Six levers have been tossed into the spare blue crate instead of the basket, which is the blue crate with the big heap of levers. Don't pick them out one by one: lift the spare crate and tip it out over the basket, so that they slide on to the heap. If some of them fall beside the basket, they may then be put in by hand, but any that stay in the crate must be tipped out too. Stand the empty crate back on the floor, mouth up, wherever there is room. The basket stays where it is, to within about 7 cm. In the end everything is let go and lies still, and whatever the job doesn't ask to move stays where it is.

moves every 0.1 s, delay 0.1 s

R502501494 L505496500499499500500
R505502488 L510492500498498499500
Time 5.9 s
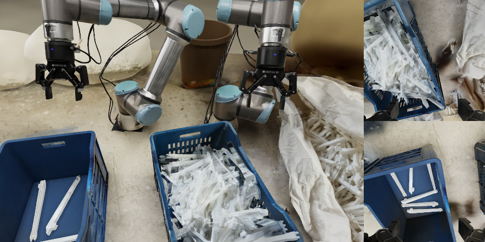C542 R411609391496588453600500491087 L559606378494586450599500489088

R511507471504498500500 L524481501495494498500
R517511457508496500500 L537470502493491496500
R524516440516492501490 L555456507490486495500
R530521428522488501490 L569444512487483493500
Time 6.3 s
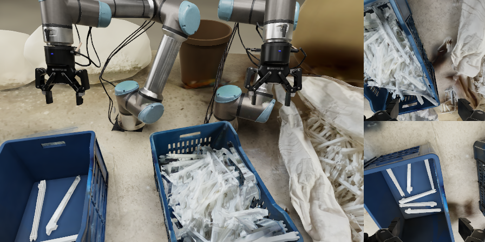C542 R413610386497590456600500493087 L564603378498585447600498493088

R533529421528485501483 L580435520486480492500
R535535418532483502483 L586430527485478491500
R536548418532483502484 L588428535485477491500
R535559418531483502488 L587428541485476491500
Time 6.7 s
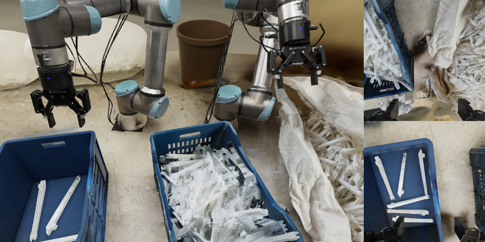C542 R420616368500597476600501504075 L582588382512578439599492509088

R530568432523487502492 L578435543486478491500
R524574445516491501494 L569442543488480492500
R517565463509495501500 L553455536491485494500
R510554477505498500500 L539466529493488495500
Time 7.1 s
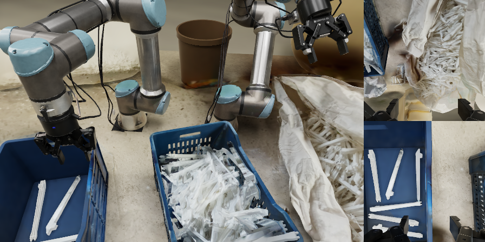C542 R428633349500600498599500517065 L603571393531568434594486530088

R506536488 L525478519495493497500
R503523494 L514486512497496498500
R502513497 L508492507
R501507499 L504495503
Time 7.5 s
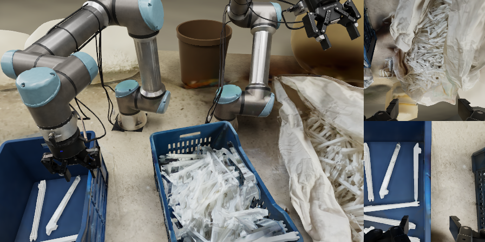C542 R430641347500600500599500517064 L609566397536565433592485536088

R500503500 L502497502
R500502500 L501498501
hold
hold
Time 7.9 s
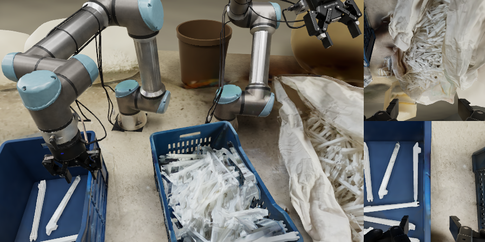C542 R430643346500600500599500517064 L609566398537564433592485536088

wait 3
R500505500
R500510500
R500525500
R499538500
R499555501500499500491
R499567501500499500491
